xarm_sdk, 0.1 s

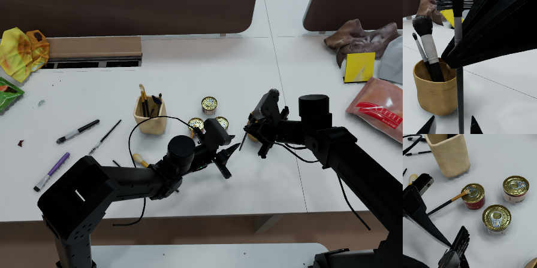R 353 -121 160, 37 78 -51, 84 -51 -19, 5. L 335 -86 120, 48 -86 -19, -87 -50 7, 26. Camera -10 7 849, 45 0 -89, -1 -100 0
right.set_servo_cartesian([353.3, -121.1, 160.3, -159.2, -57.2, 40.7])
right.set_gripper_position(47)
left.set_servo_cartesian([335.4, -86.3, 120.1, 159.7, -78.1, -40.3])
left.set_gripper_position(251)

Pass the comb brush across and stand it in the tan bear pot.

right.set_servo_cartesian([368.4, -131.0, 187.4, -165.7, -57.6, 34.7])
right.set_gripper_position(0)
left.set_servo_cartesian([333.1, -56.0, 116.4, 161.7, -69.3, -37.6])
left.set_gripper_position(313)
